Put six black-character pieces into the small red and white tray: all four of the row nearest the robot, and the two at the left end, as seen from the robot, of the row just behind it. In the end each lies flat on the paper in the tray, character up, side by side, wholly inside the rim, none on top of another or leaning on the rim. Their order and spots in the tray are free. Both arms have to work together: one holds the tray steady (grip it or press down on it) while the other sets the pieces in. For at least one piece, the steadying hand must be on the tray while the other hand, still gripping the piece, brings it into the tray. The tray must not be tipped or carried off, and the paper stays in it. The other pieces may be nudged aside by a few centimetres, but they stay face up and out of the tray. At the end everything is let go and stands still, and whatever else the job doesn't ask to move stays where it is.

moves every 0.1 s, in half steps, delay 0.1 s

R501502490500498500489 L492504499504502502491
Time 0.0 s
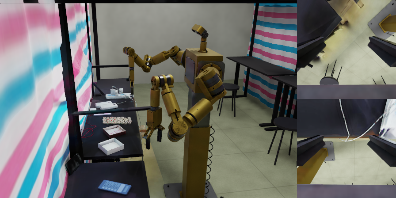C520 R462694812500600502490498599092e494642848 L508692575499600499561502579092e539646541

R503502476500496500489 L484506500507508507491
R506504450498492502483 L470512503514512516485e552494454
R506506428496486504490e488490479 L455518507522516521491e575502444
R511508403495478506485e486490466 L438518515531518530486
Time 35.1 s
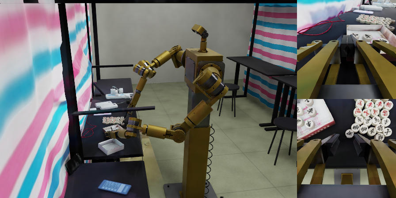C520 R457706696459591496491501600034e504633766 L428710654450538578584499554001e543675580

R487514505
R490506501
hold
hold
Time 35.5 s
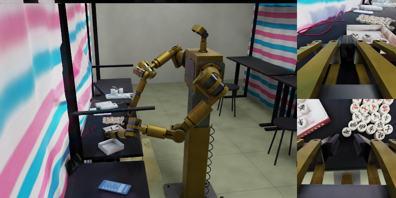C520 R456709698459591497493500600034e504634766 L428710654450538578584499554001e543675580

hold
R492512499
R486522500500502498500
R488524503
R492518499
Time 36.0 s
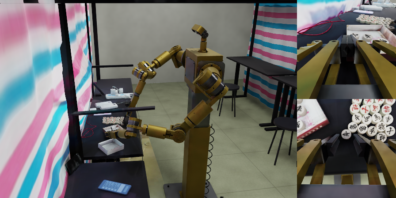C520 R454711698460591497494500600034e504634766 L428710654450538578584499554001e543675580

R494510499
R494504499
R492502499
R490500499
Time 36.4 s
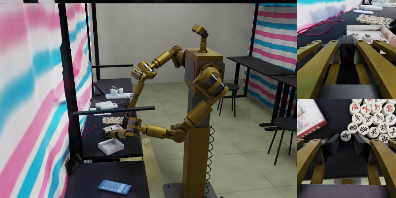C520 R453713698460592498494500600034e504634766 L428710654450538578584499554001e543675580

R494500499
R496500500
R498500500500500500479
R500500500500500500479
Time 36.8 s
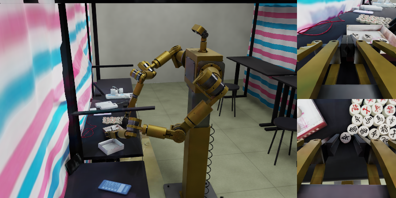C520 R451714698460592498494500600031e504634765 L428710654450538578584499554001e543675580

R500482500498500500485
R500464500498500500492
R489442477494478499492
R483428454488458499492
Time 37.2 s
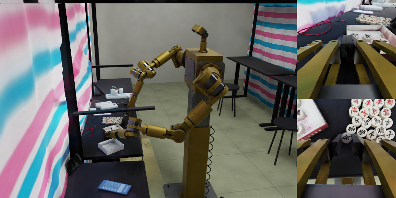C520 R452709697461592495490501600021e503633766 L428710654450538578584499554001e543675580

R468454432484448498490
R460484413482442496490e478478518
R469506424486458496490
R473514438490472497490
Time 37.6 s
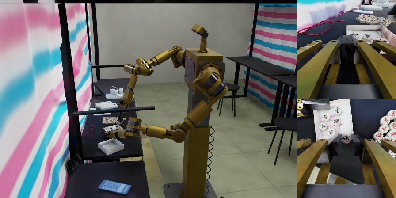C520 R446702681469591471453512587021e498629770 L428710654450538578584499554001e543675580

R490520465496486498490
R501518490
R502512498
R502504500
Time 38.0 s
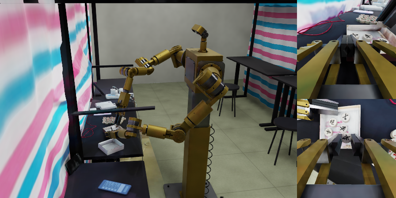C520 R443704674473590466445515582021e499626767 L428710654450538578584499554001e543675580

hold
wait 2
R498514498
R496526496498498500490
R500530498
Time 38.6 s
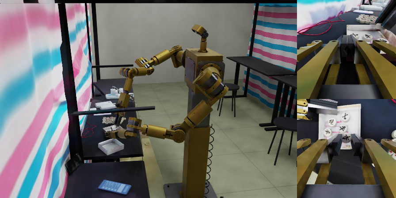C520 R443706674473590465445515582021e500627767 L428710654450538578584499554001e543675580

R502528502
R502518502
R502508500
R500502500500500500515
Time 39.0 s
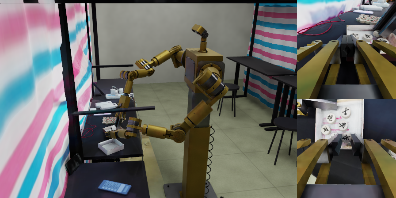C520 R444710673474590464444516582021e500629767 L428710654450538578584499554001e543675580

R500502500500500500515
R500484500500500500512 L500500500500500500514
R500464500 L500500502500500500514
R514442520 L500500500500500500518
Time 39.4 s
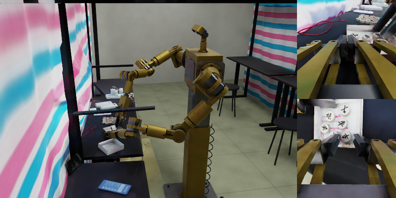C520 R444710674474590465444515582034e500629769 L428710654450538578584499554007e543675580

R528428537 L500500500500500500509
R539446563 L500492500500500500505
R549466578 L500486500502500502500
R539484567 L500468498506500505500
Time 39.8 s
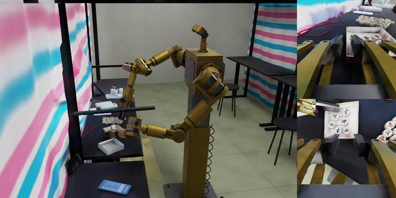C520 R452697683474590465444516582034e495631777 L428709655450538578584499554019e544675580

R523490547 L500454498507500505500
R512494521 L510462483507500505500
R501500506 L518474468507500505500
L516490470
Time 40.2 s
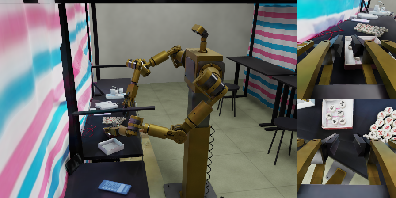C520 R457694690473590465444515581034e492635786 L430701654450532580585499553019e545676579

L510496479
L505498491
hold
hold
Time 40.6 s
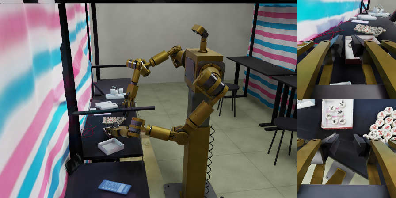C520 R457694691473590465444515581034e492635786 L431700651449530581585499553019e547677576

hold
hold
hold
hold
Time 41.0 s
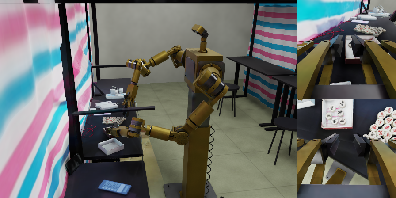C520 R457694691473590465444515581034e492635786 L431700651449530581585499553019e547677576

hold
hold
hold
hold
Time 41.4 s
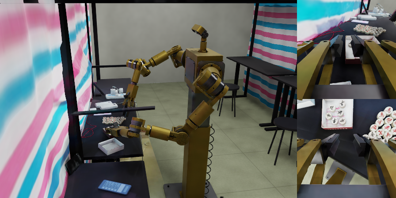C520 R457694691473590465444515581034e492635786 L431700651449530581585499553019e547677576

hold
hold
hold
hold
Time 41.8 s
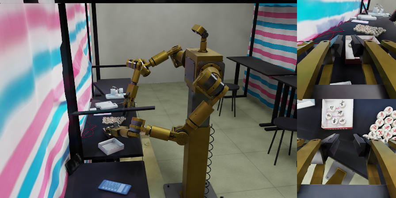C520 R457694691473590465444515581034e492635786 L431700651449530581585499553019e547677576

done
